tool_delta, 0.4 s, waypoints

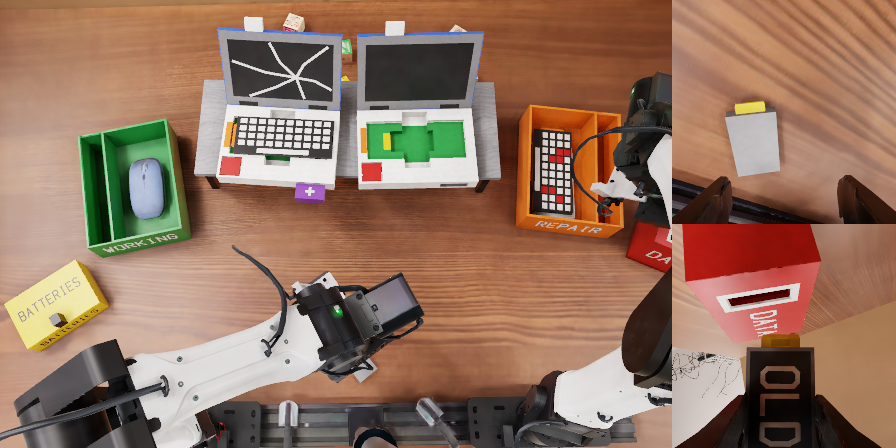R 488 742 255, 72 67 -17, 40 -20 89, 33. L 20 833 88, 17 98 4, 81 -16 57, 55. Camera 902, -2 95 31, 100 2 0

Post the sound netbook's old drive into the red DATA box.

R500500500500500500467 L502499501499504494501
